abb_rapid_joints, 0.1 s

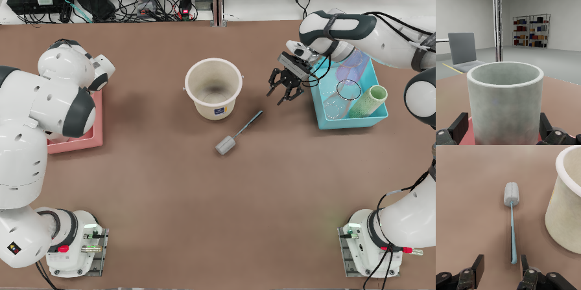R joints 8 30 11 -107 38 112 -138, 483 -212 126, -45 52 -73, 73 68 4, 48. L joints -43 45 37 -114 23 90 -146, 373 678 133, -65 73 -20, 74 67 0, 86. Camera -62 -14 1057, 35 2 -94, 0 -100 -2
T_ROB_R: MoveAbsJ [7.5,29.6,10.7,-106.8,37.8,112.2,-138.2], vmax, fine, tool0;
T_ROB_R: g_MoveTo 48.2;
T_ROB_L: MoveAbsJ [-42.7,44.9,37.4,-114.1,23.5,90.3,-145.6], vmax, fine, tool0;
T_ROB_L: g_MoveTo 86.0;

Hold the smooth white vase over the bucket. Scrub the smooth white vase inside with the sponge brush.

T_ROB_R: MoveAbsJ [8.3,36.5,11.7,-102.6,39.7,112.3,-137.1], vmax, fine, tool0;
T_ROB_R: g_MoveTo 48.0;
T_ROB_L: MoveAbsJ [-43.0,43.8,37.7,-115.1,24.8,90.9,-144.7], vmax, fine, tool0;
